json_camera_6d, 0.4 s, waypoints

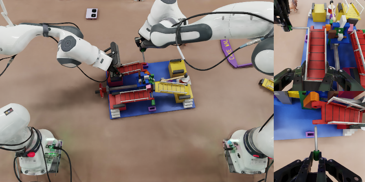R 32 -239 1058, -25 37 89, -96 4 -29, 17. L -84 -109 1020, 53 22 82, 15 93 -34, 52. Camera 1027, -1 -35 -94
{"right": {"position": [0.032, -0.239, 1.058], "rotation": [0.140, 0.929, -0.342, -0.957, 0.039, -0.287], "gripper": 0.017}, "left": {"position": [-0.084, -0.109, 1.020], "rotation": [0.837, -0.303, -0.456, 0.150, 0.928, -0.341], "gripper": 0.052}}

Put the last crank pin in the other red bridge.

{"right": {"position": [0.035, -0.225, 1.051], "rotation": [0.141, 0.930, -0.340, -0.958, 0.041, -0.284], "gripper": 0.000}, "left": {"position": [-0.084, -0.109, 1.020], "rotation": [0.838, -0.302, -0.455, 0.149, 0.928, -0.341], "gripper": 0.012}}
